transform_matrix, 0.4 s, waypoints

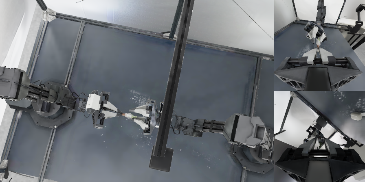R 20 100 121, 0 99 -14, -79 -9 -61, 28. L 12 151 126, 1 -96 -28, -99 -4 11, 4. Camera -135 39 1444, 19 4 -98, 21 -98 0
right matrix: 0.613 -0.790 -0.001 0.020 -0.112 -0.088 0.990 0.100 -0.783 -0.606 -0.142 0.121; gripper: 0.028
left matrix: 0.115 -0.993 0.012 0.012 -0.272 -0.043 -0.961 0.151 0.955 0.107 -0.276 0.126; gripper: 0.004

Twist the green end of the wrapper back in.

right matrix: 0.615 -0.788 -0.017 0.015 -0.094 -0.095 0.991 0.084 -0.783 -0.608 -0.133 0.125
left matrix: 0.120 -0.993 0.011 0.012 -0.277 -0.045 -0.960 0.152 0.953 0.112 -0.281 0.124; gripper: 0.000
